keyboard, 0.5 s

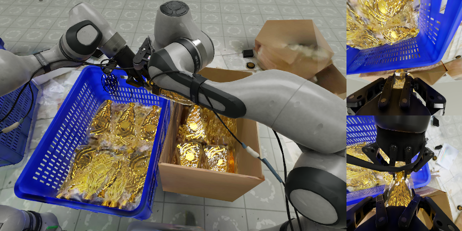R -48 575 526, -15 97 18, 36 -12 92, 71. L -93 584 542, 61 76 -24, 38 0 93, 31. Camera 1032, 0 83 56, 100 0 0

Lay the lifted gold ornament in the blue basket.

R> r2 w1 z18 L> x30
